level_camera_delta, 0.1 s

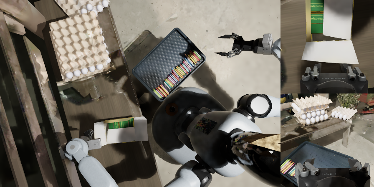R 415 997 310, -80 57 20, 25 2 97, 85. L -269 1095 -192, -1 100 1, 13 1 -99, 51. Camera 1242, 0 100 5, 100 0 0

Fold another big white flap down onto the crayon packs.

R500500500500500500501 L537485506499501498499
